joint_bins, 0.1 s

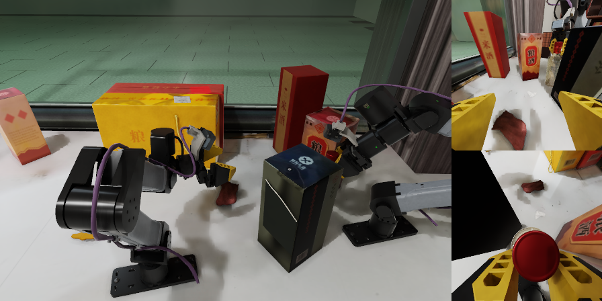R joints 52 30 46 -67 -7 -4, 82 -172 187, 29 57 -77, 86 -51 -6, 30. L joints -17 59 15 31 64 10, 189 96 181, 14 -99 -9, -99 -14 2, 92. Camera -433 238 619, 82 -19 -54, -22 -97 0

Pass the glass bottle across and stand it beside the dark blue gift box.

128 129 127 126 128 127 0 128 128 128 128 128 128 254
